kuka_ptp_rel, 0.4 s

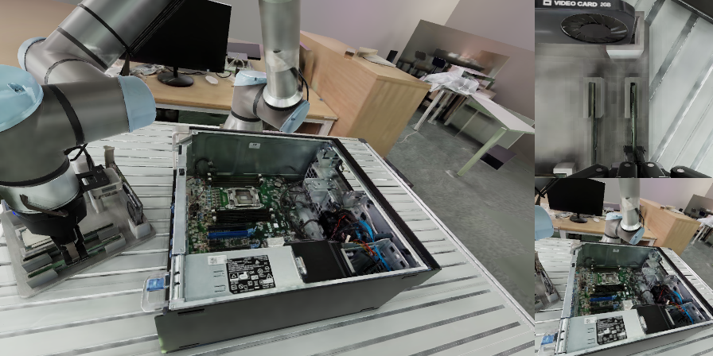R joints 38 -61 101 -131 -91 10, 475 -388 30, -1 0 -100, 88 48 -1, 2. Camera 762 -210 483, -70 33 -63, 24 94 23

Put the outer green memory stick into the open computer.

PTP_REL {A1 0.05, A2 -1.55, A3 -0.73, A4 2.32, A5 0.00, A6 0.18}
GRIP(0.0)
